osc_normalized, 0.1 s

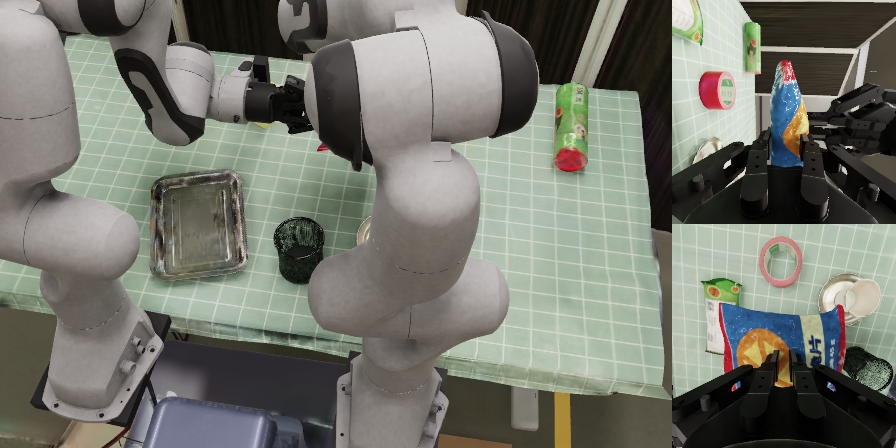R 452 -97 242, 0 0 -100, -98 -19 0, 12. L 447 -48 205, 7 -100 0, 0 0 100, 29. Camera -462 -258 1155, 56 13 -82, 21 -98 0

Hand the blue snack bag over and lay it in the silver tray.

[0.002, 0.000, 0.002, 0.000, 0.000, 0.000, 0.71, 0.003, -0.001, 0.001, 0.000, 0.000, 0.000, 0.32]
